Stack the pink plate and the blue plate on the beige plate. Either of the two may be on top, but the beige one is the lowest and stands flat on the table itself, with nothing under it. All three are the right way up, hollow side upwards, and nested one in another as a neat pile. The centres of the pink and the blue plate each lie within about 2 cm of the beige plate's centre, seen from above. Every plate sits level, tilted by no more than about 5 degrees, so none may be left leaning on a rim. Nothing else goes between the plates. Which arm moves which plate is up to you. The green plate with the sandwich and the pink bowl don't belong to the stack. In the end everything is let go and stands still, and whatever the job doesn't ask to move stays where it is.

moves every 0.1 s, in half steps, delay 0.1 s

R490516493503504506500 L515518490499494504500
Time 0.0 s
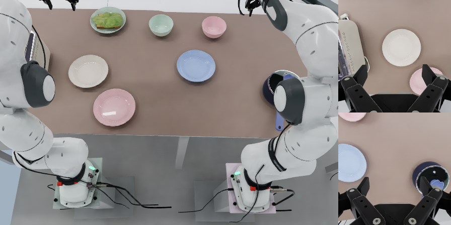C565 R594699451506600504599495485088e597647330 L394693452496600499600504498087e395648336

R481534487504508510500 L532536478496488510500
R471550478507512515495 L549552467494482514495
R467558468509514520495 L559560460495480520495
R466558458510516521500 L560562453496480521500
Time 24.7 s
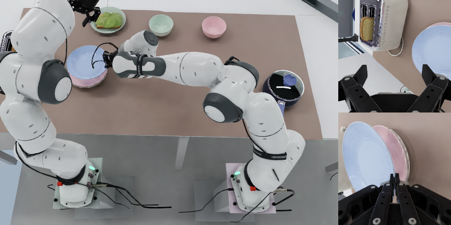C565 R425759431434574514572567485005e548675349 L400702443436575481571567523087e405653346

R466528509
R473528510
R477526509
R482526507
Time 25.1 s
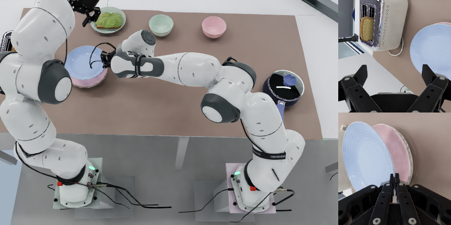C565 R423760431434574514572567485005e547677350 L400702443436575481571567523087e405653346

R480526506
R482526504
R483524506
R486518506
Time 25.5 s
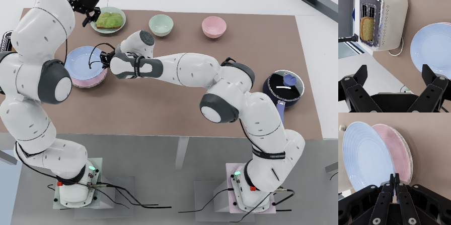C565 R421762431435575514573566484005e546678351 L400702443436575481571567523087e405653346

R492508506
R497498506
R501494501
R503492500
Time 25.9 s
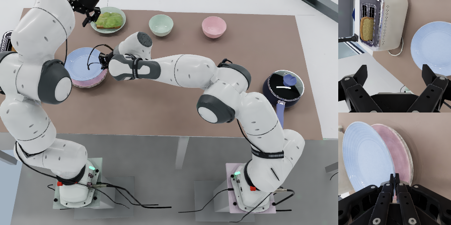C565 R420764432435575514573566484005e545681351 L400702443436575481571567523087e405653346

R504496499
R506496497
R506498497
R506498497
R504498496
R506498494
R506500494
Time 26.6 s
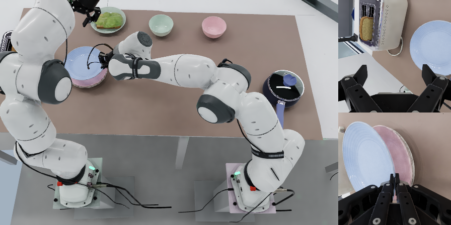C565 R420763433435575514573567484005e545681351 L401702443437575481571566524087e405653346

R501504490
R497510489499500496495
R497518489
R497524492
R499524496
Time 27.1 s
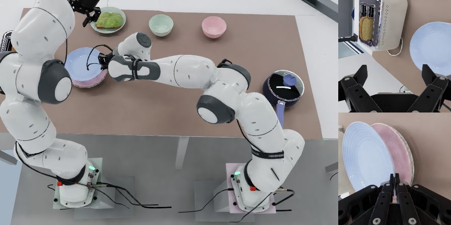C565 R419764431436575514573566484005e544681351 L401702443437575481571566524087e405653346

R500524503
R497518506
R496514507
R496512507501500501514
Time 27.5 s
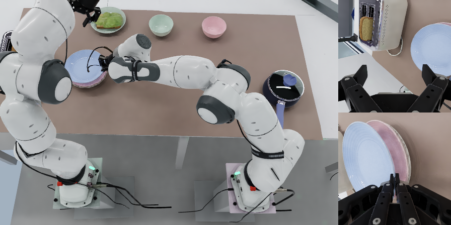C565 R420766430436576514574565484005e544681351 L401702443437575481571566524087e405653346

R496512507501500501511
R496512507501500501511
R496512504
R494508503
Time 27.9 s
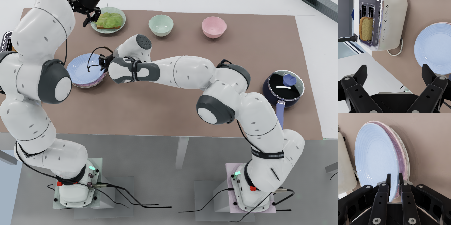C565 R420767431436576514574565483016e544681351 L401702443437575481571566524087e405653346

R494504503
R493498501
R493496501
R493494501
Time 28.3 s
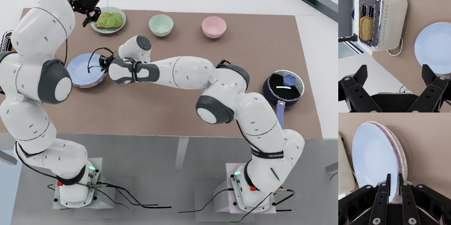C565 R420768431437576515574565484016e544682351 L401702443437575481571566524087e405653346

R493496501
R496498501
R497500500500500500512
R500502500499500499512
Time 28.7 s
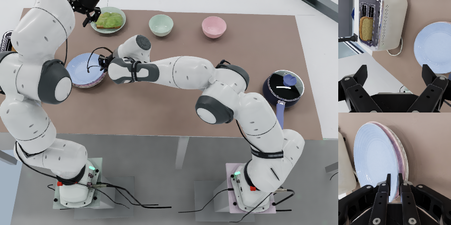C565 R419767431436575515574566484016e544682351 L401702443437575481571566524087e405653346

R501500499499500499511
hold
hold
R503502497
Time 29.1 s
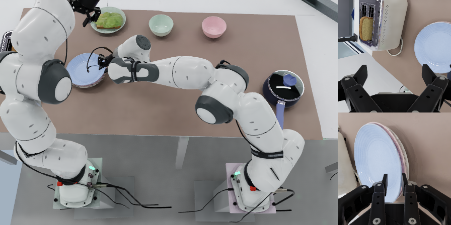C565 R419767431436575515574566484028e544682351 L401702443437575481571566524087e405653346

R503502497
hold
hold
hold
R503498500500500500510
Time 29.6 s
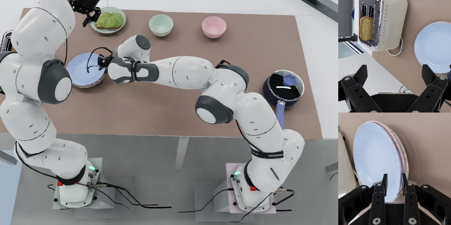C565 R419767431436576514574565484028e544682351 L401702443437575481571566524087e405653346

R503498500500500500510
R504496499500500500514
R507494499500500500505
R513486498
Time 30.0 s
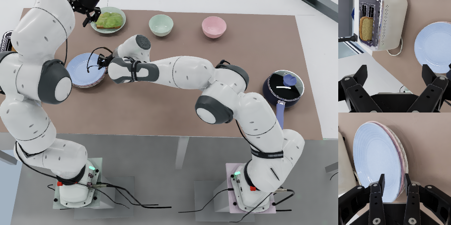C565 R419767431436576514574565484040e544682351 L401702443437575481571566524087e405653346

R518478496
R531464491
R541454487
R566426478499500499529
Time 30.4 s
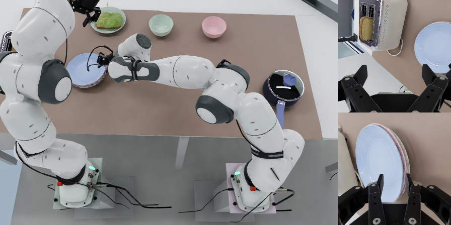C565 R420764432436575515574566485042e545680350 L401702443437575481571566524087e405653346

R585400471499500499529
R592396467497500497540
R592402464497498497532
R572438467497498497520
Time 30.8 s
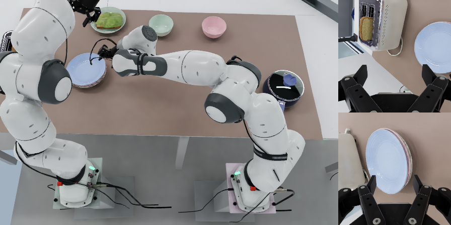C565 R427751432435575515573566485073e550672348 L401702443437575481571566524087e405653346

R551474471497500497508
R534500477
R522512483
R517510486
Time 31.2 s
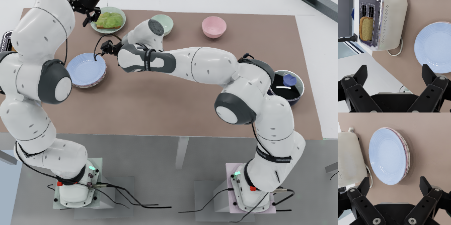C565 R432745429436575514574566484087e556666344 L401702443437575481571566524087e405653346

R514504489
R511500491
R510494493
R507494496
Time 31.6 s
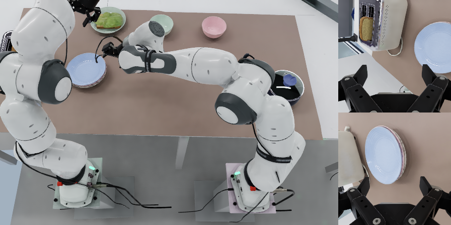C565 R434746428437576514574565484087e556665344 L401702443437575481571566524087e405653346

R503494497
hold
hold
R497502503
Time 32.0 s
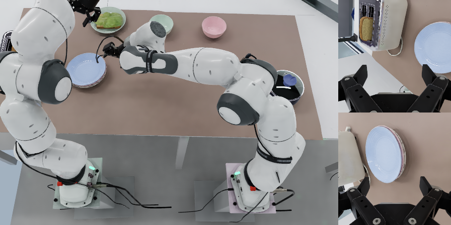C565 R435745427437576514574565483087e557664343 L401702443437575481571566524087e405653346

R497502503
R497502503
R497502503
R497502503
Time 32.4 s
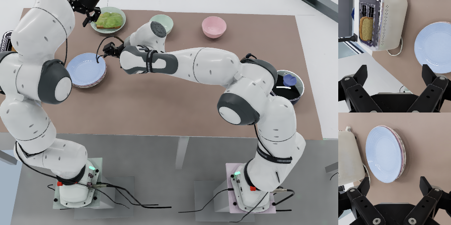C565 R435745427436576514574565484087e558664343 L401702443437575481571566524087e405653346

R497502503
R497502503
R497502503
R497502503
R497502503
R497502503
R496502501
R496502501
R496502501
R497500503
R497500503
R497498503
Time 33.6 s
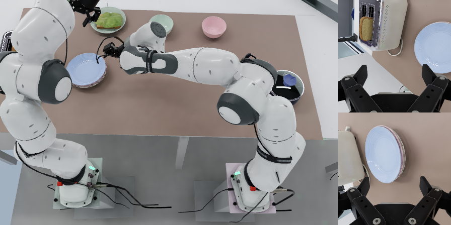C565 R435746427437576514574565484087e557664343 L401702443437575481571566524087e405653346

done
